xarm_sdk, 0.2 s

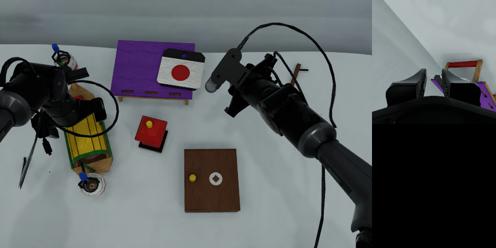R 524 -81 150, 63 21 -75, -71 54 -45, 23. L 411 279 97, 0 2 -100, -37 93 2, 96. Camera 163 18 791, 36 2 -93, 6 -100 0
right.set_servo_cartesian([524.2, -81.0, 149.7, -149.3, 29.2, -111.1])
right.set_gripper_position(196)
left.set_servo_cartesian([411.0, 279.0, 97.0, 178.9, 0.7, -158.4])
left.set_gripper_position(815)

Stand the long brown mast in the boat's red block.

right.set_servo_cartesian([531.1, -108.0, 134.5, -157.5, 29.4, -126.6])
right.set_gripper_position(203)
left.set_servo_cartesian([410.9, 279.0, 96.9, 178.9, 0.6, -158.4])
left.set_gripper_position(824)
